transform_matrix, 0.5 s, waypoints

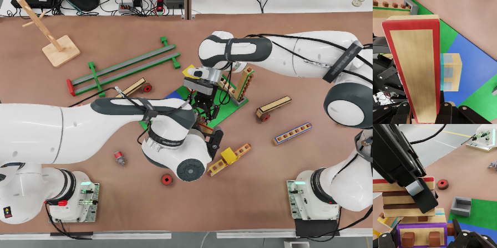R 244 -21 175, -74 29 -61, 52 82 -24, 75. L 231 1 218, 64 -1 -76, -73 29 -62, 32. Camera -87 15 1036, 35 1 -94, -1 -100 -1
right matrix: -0.428 0.520 -0.740 0.244 0.489 0.821 0.294 -0.021 0.760 -0.236 -0.605 0.175; gripper: 0.075
left matrix: -0.230 -0.729 0.645 0.231 -0.957 0.291 -0.012 0.001 -0.180 -0.620 -0.764 0.218; gripper: 0.032

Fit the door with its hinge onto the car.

right matrix: -0.428 0.519 -0.740 0.244 0.488 0.822 0.294 -0.021 0.760 -0.236 -0.605 0.175; gripper: 0.036
left matrix: -0.229 -0.731 0.643 0.233 -0.956 0.293 -0.009 -0.004 -0.182 -0.617 -0.766 0.213; gripper: 0.000
